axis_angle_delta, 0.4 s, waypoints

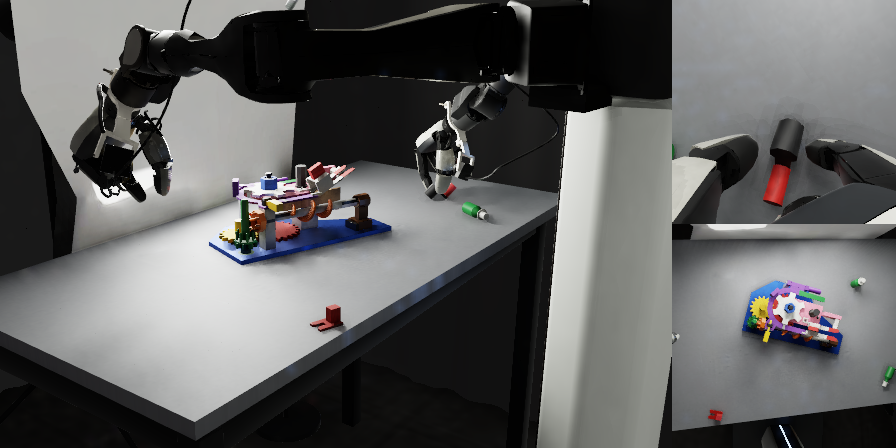R 445 -371 29, -4 25 -97, 87 -46 -16, 36, tips -11 -103 80, -12 -41 86, -23 -74 14, -41 -74 7, -58 -73 -5. L 448 381 170, -14 -51 -85, 87 35 -35, 22, tips 12 -96 78, 13 -48 77, 18 -72 14, 35 -73 4, 53 -71 -3. Camera -527 1046 492, 64 -71 -31, -74 -67 0

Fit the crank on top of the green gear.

right position: 0.0 0.2 -0.8; rotation: -0.08 0.98 0.16 0.1; gripper: 3.7; thumb: 0.0 0.1 0.0; index: 0.0 -0.1 0.0
left position: 0.0 0.0 0.0; rotation: 0.81 -0.56 0.20 0.2; gripper: 2.8; thumb: 0.0 0.2 0.0; index: 0.0 -0.1 0.0; middle: 0.0 0.0 0.0; ring: 0.0 0.0 0.0
